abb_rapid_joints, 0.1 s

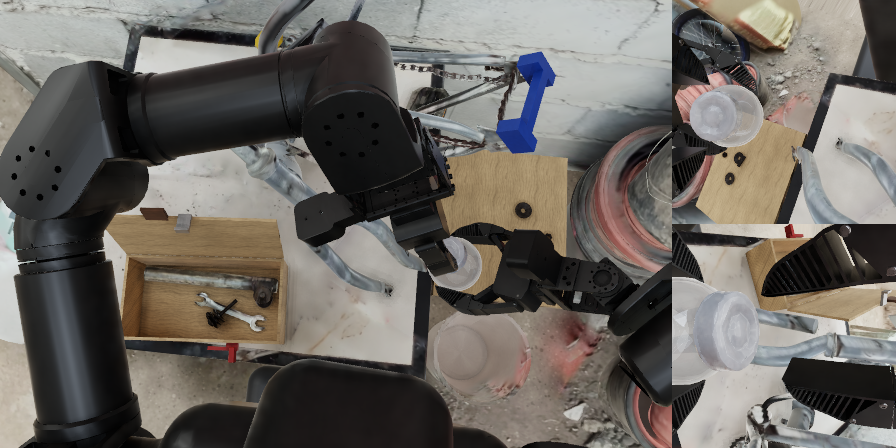R joints 25 -74 -27 -150 -57 47 38, 289 -136 245, 16 74 -66, 97 -24 -4, 76. L joints -110 13 -84 -90 -41 -76 -20, 299 -113 335, -14 -42 -90, 94 22 -25, 53. Camera 155 13 1051, 22 2 -98, 9 -100 0
T_ROB_R: MoveAbsJ [25.3,-73.8,-26.9,-150.3,-57.5,47.0,37.8], vmax, fine, tool0;
T_ROB_R: g_MoveTo 75.9;
T_ROB_L: MoveAbsJ [-110.4,12.7,-83.6,-89.8,-41.2,-76.1,-20.1], vmax, fine, tool0;
T_ROB_L: g_MoveTo 53.0;

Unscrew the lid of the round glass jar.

T_ROB_R: g_MoveTo 34.5;
T_ROB_L: MoveAbsJ [-109.5,12.8,-83.8,-90.6,-41.7,-75.5,-20.6], vmax, fine, tool0;
T_ROB_L: g_MoveTo 64.6;
